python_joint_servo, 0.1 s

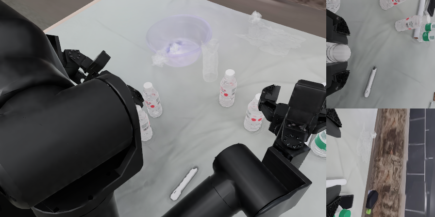R joints 14 -7 -26 -129 -6 36 37, 484 -329 289, 93 27 -25, 28 -96 2, 82. L joints 31 34 -23 -157 -18 58 -43, 209 32 189, 28 -66 -70, -91 -41 2, 33. Camera 16 -397 776, 34 50 -80, 69 -71 -15
right.servo_j([0.238, -0.128, -0.447, -2.254, -0.105, 0.622, 0.643])
right.gripper.move(0.082)
left.servo_j([0.543, 0.597, -0.401, -2.739, -0.309, 1.018, -0.755])
left.gripper.move(0.033)

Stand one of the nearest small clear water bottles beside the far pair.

left.servo_j([0.253, 0.522, -0.475, -2.647, -0.302, 1.153, -0.832])
left.gripper.move(0.000)
